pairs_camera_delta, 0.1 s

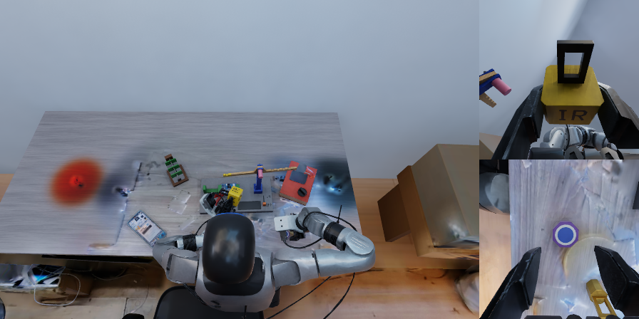R 184 265 981, -24 50 83, -7 -86 50, 53. L -16 118 869, 44 -74 -51, -31 41 -86, 46. Camera 1049, -2 -50 -87

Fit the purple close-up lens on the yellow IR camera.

R: position x=-1 y=+2 z=+1 rotation rx=-0.5 ry=-0.1 rz=-0.1 grip=+1 | L: rotation rx=-0.1 ry=+0.0 rz=-0.1 grip=-44
